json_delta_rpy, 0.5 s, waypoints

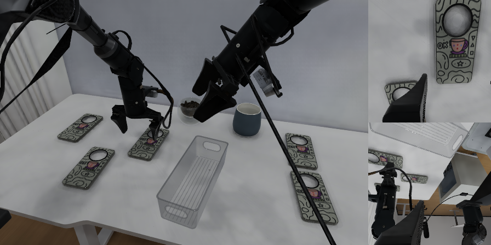R 275 -12 285, -14 57 -81, -97 -23 0, 98. L 434 199 73, 10 -2 -99, -9 -100 1, 97. Camera -158 -91 516, 82 21 -54, 25 -97 0

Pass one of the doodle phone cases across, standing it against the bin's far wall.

{"right": {"position": {"x": -0.1, "y": -0.2, "z": -0.5}, "rotation": {"roll": 0.2, "pitch": -0.2, "yaw": 0.2}}, "left": {"position": {"x": 0.1, "y": -7.2, "z": -8.1}, "rotation": {"roll": 0.2, "pitch": 0.9, "yaw": 1.1}, "grip": 1.00}}
